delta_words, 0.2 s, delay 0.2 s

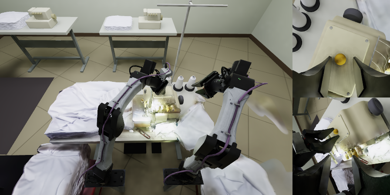R 266 487 465, -29 62 73, 55 73 -40, 39. L 112 609 559, 75 58 30, 39 -2 -92, 40. Camera 829, 1 77 63, 100 -2 0

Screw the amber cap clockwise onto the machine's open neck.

R right 0 tipaway 0 open 1 L left 1 up 13 away 4 tipaway 1 ccw 24 tipright 1 open 1
